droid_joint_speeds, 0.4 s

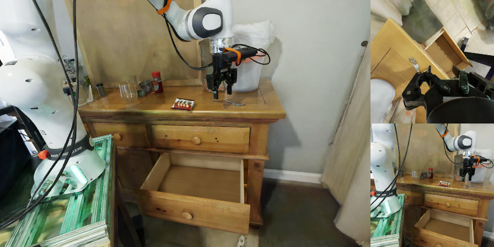R joints 2 14 4 -119 -6 133 -93, 576 50 82, -2 -4 -100, -97 -23 3, 70. Camera 224 -584 354, 24 85 -47, 94 -32 -11

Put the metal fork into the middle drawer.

[0.00, 0.19, 0.12, 0.35, 0.05, -0.12, -0.32, 0.20]
